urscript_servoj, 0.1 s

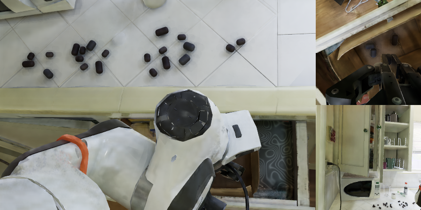R joints -14 12 -23 -150 17 160 0, 324 -273 -64, -2 2 -100, 80 60 0, 12. Camera 174 -311 711, 38 11 -92, -35 -90 -26
servoj([-0.2404, 0.2165, -0.4063, -2.6108, 0.2965, 2.7922, 0.0056])
rq_move(220)

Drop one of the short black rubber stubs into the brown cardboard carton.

servoj([-0.2625, 0.2538, -0.3880, -2.5949, 0.3163, 2.8312, -0.0439])
rq_move(255)
